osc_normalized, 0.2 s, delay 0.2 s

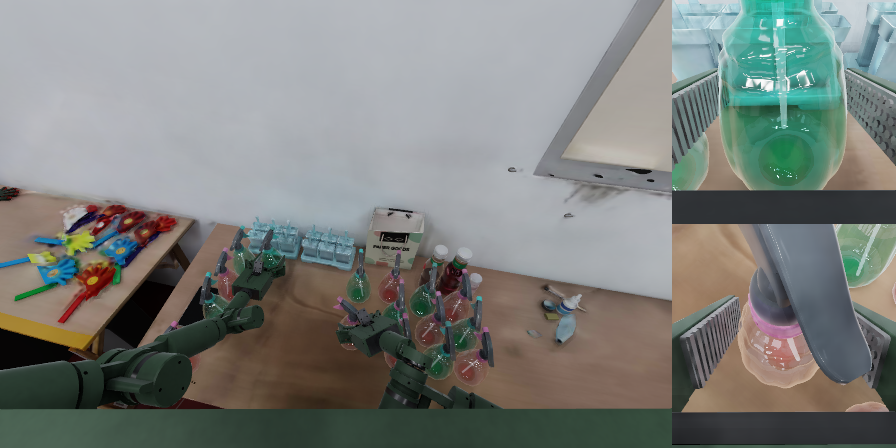R 478 -45 131, 55 28 -79, 45 -89 0, 62. L 750 229 76, 91 -18 -38, -19 -98 -1, 74. Base. Camera 111 0 926, 69 0 -73, 0 -100 0

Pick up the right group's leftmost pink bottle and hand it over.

[0.000, 0.000, 0.000, 0.000, 0.000, 0.000, -0.30, 0.000, 0.000, 0.000, 0.000, 0.000, 0.000, -0.56, 0.000, 0.000, 0.000]
